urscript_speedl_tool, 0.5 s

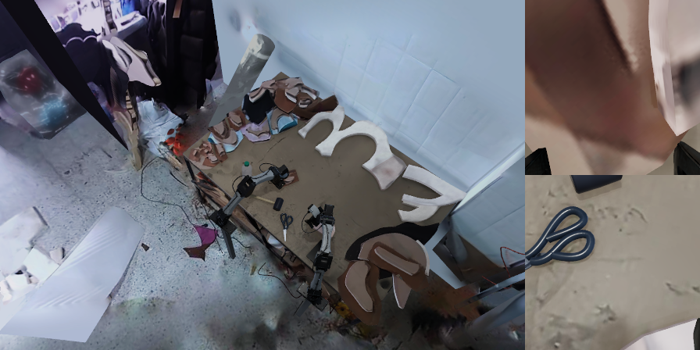R 326 2328 871, -49 76 43, 67 1 74, 98. L 117 2505 1194, 14 99 10, 68 -2 -73, 69. Camera 2525, 0 89 45, 100 0 0

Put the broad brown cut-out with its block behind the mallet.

speedl(in_tool([0.000, 0.000, 0.000, 0.00, 0.00, 0.00]), a=5) # right
rq_move(0) # right
speedl(in_tool([-0.001, -0.001, 0.002, 0.00, -0.01, 0.00]), a=5) # left
rq_move(75) # left
